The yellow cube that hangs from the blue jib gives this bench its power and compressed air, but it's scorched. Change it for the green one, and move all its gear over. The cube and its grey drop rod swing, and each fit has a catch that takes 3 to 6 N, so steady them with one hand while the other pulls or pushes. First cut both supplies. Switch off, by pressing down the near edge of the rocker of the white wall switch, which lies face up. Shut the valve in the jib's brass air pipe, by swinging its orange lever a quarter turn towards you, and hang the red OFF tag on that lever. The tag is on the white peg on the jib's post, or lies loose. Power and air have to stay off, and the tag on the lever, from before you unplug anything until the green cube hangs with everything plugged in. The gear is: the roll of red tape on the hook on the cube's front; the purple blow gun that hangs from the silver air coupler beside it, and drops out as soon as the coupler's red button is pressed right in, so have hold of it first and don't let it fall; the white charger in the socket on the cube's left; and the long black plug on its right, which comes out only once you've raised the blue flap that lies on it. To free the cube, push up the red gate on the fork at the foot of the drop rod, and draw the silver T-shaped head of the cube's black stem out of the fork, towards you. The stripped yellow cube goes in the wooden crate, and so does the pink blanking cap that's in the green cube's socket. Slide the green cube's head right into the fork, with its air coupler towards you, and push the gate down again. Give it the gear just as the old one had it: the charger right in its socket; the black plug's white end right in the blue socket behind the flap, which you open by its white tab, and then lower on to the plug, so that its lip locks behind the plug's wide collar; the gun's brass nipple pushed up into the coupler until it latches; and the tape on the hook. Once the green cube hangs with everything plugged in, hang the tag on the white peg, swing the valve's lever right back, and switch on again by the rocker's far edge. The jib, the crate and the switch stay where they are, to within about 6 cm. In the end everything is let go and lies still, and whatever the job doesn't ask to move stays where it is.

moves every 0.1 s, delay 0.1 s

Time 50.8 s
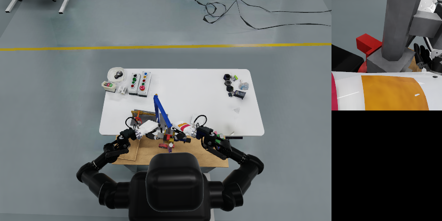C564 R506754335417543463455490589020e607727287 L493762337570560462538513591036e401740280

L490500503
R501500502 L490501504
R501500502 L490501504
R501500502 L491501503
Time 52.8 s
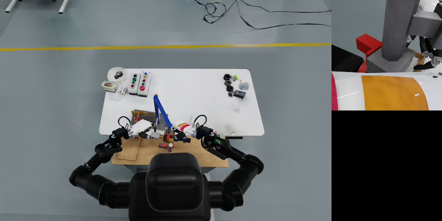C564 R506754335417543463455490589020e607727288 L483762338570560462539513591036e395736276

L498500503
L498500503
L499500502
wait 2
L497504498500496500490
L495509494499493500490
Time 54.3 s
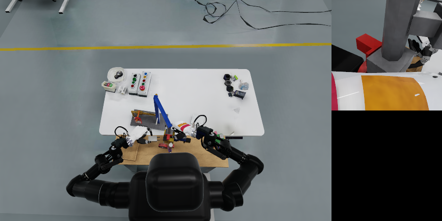C564 R506754335417543463455490589020e607727288 L478771334577560478516514598036e394738264

L501510492499496500490
L503512493499495499490
L506513492499495498490
L505513492499495499490
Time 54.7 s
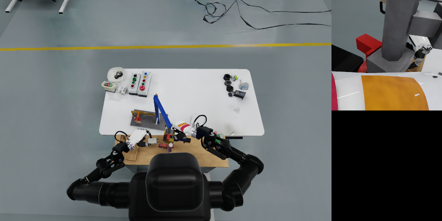C564 R506754335417543463455490589020e607727288 L478776332578560484510514598036e395741260

L506513491499495499490
L505512492499495499490
L505511492499495498490
L505512493499495499490e513515484
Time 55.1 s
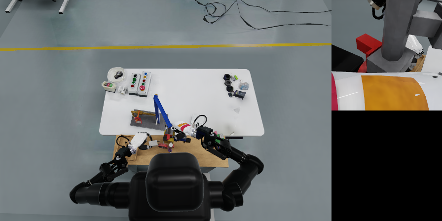C564 R506754335417543463455490589020e607727288 L479781329579560489502515599036e398745255

L506513492499494499490e515516482
L507514491498494498490
L506514492498495498490
L504513494499495499490
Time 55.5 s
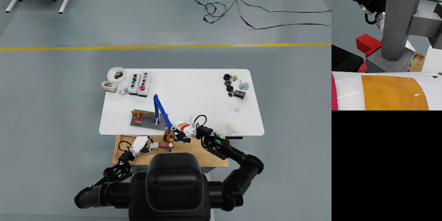C564 R506754335417543463455490589020e607727288 L481786327580559495495515599036e403750249

L504513493499494499490e518513479
L505514493499494499490e522514476
L508516490497494498490
L507514491498494498490
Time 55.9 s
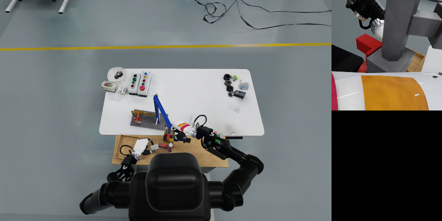C564 R506754335417543463455490589020e607727288 L482792325581559502486516598036e409754243

L505513493499495498490
L504513493499495499490e522507477
L503513495499497499490e521507479
L506514494498499498490
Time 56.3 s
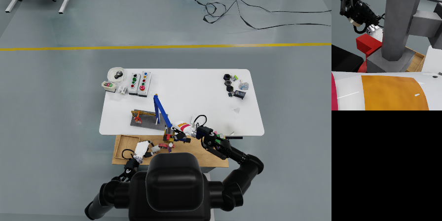C564 R506754335417543463455490589020e607727288 L483797323581558507481516597036e415756238

L502513498
L501509499
L501506499
L501505499e507502495
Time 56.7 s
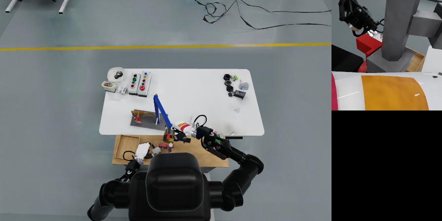C564 R506754335417543463455490589020e607727288 L483801323581558507480517597036e418757236

L502503499500500499521e507502495
L502502498499500499521
L501500499499500500511
L501500499
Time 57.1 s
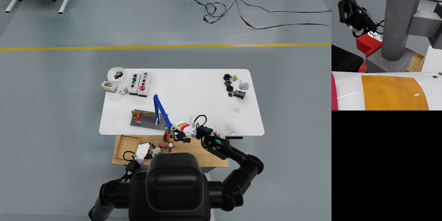C564 R506754335417543463455490589020e607727288 L483802322581558506480517597046e419757235

hold
hold
L492486499
L483473499
